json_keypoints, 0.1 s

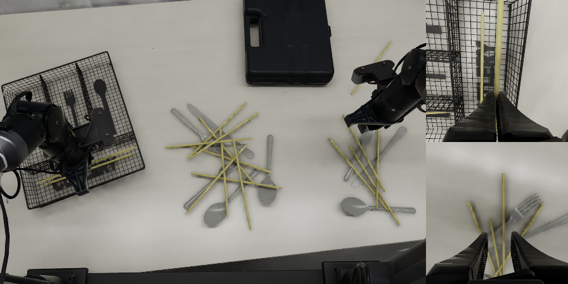R 326 -358 101, 0 3 -100, 27 -96 -3, 25. L 249 244 95, 1 -3 -100, -94 -35 0, 3. Camera -2 0 849, 37 -3 -93, -3 -100 2
{"right": {"points": [326.0, -361.4, 220.7, 319.6, -336.4, 101.3, 332.0, -380.0, 100.2]}, "left": {"points": [248.3, 247.7, 215.3, 238.3, 240.4, 95.3, 260.2, 248.6, 95.3]}}

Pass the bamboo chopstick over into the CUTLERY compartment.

{"right": {"points": [328.8, -367.2, 217.0, 322.0, -344.9, 97.0, 334.7, -389.6, 97.0]}, "left": {"points": [244.4, 252.1, 214.1, 236.0, 248.5, 94.0, 254.8, 255.3, 94.2]}}
